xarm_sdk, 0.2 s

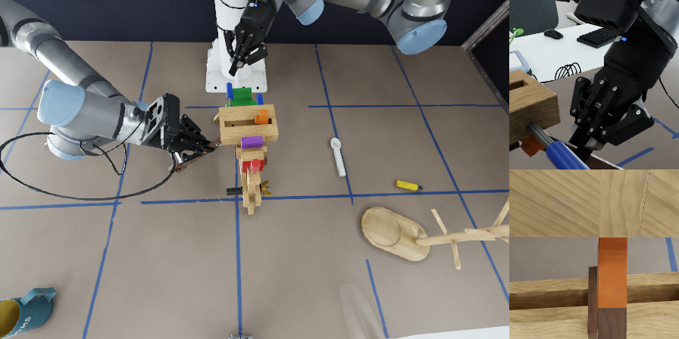R 506 -77 198, -11 72 -69, 99 5 -10, 15. L 344 -4 306, 73 -47 -50, -55 -84 0, 0. Camera 807 5 703, -41 7 -91, 6 100 5
right.set_servo_cartesian([505.8, -76.8, 197.7, -171.6, -46.1, 87.0])
right.set_gripper_position(143)
left.set_servo_cartesian([343.8, -3.8, 306.0, -179.7, -60.1, -33.3])
left.set_gripper_position(4)

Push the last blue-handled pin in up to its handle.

right.set_servo_cartesian([507.6, -74.2, 205.7, -171.8, -46.1, 87.3])
right.set_gripper_position(1)
left.set_servo_cartesian([343.8, -3.8, 306.0, -179.9, -60.0, -33.1])
